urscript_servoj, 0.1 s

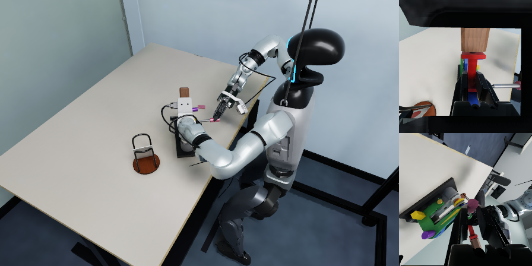R joints -106 -61 108 -26 -30 -11 2, 230 51 148, 12 80 -58, -41 57 71, 16. L joints -51 79 -46 -13 -71 19 -23, 326 106 159, 52 -73 -45, -81 -58 0, 14. Camera -94 711 843, 35 -59 -73, -86 -52 1
servoj([-1.8567, -1.0644, 1.8837, -0.4470, -0.5229, -0.1926, 0.0360]) # right
rq_move(205) # right
servoj([-0.8927, 1.3782, -0.8063, -0.2279, -1.2434, 0.3290, -0.4013]) # left
rq_move(212) # left

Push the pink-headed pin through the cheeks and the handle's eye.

servoj([-1.8549, -1.0847, 1.8967, -0.4851, -0.5429, -0.1856, 0.0505]) # right
rq_move(255) # right
servoj([-0.8943, 1.3840, -0.8020, -0.2370, -1.2450, 0.3324, -0.3783]) # left
rq_move(255) # left
